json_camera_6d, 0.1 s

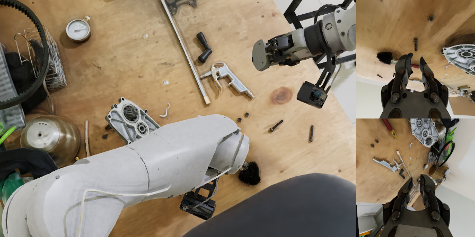R 166 -119 863, -77 25 59, -63 -14 -76, 19. L 64 107 962, 0 25 97, -92 -37 10, 16. Camera 1017, 0 -26 -97
{"right": {"position": [0.166, -0.119, 0.863], "rotation": [0.104, 0.959, -0.262, -0.632, -0.139, -0.762], "gripper": 0.019}, "left": {"position": [0.064, 0.107, 0.962], "rotation": [-0.382, 0.894, -0.233, -0.924, -0.369, 0.097], "gripper": 0.016}}

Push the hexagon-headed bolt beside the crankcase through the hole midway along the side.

{"right": {"position": [0.166, -0.119, 0.863], "rotation": [0.104, 0.959, -0.262, -0.633, -0.140, -0.762], "gripper": 0.019}, "left": {"position": [0.065, 0.108, 0.964], "rotation": [-0.377, 0.896, -0.236, -0.926, -0.363, 0.102], "gripper": 0.015}}
